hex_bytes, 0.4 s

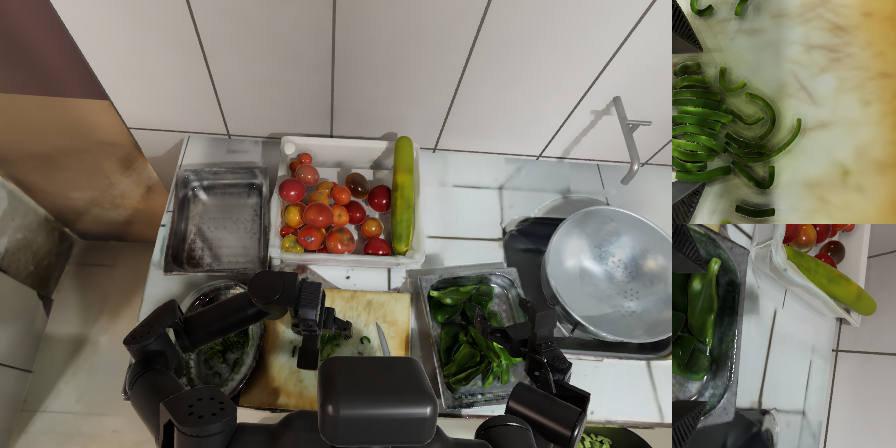R 409 1036 349, -15 56 82, 98 -2 19, 103. L -7 1181 301, 13 99 -2, -98 13 11, 103. Camera 1186, 1 88 48, 100 -2 0

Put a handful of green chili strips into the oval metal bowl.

8008008008008008000008087F083271C7F1800000
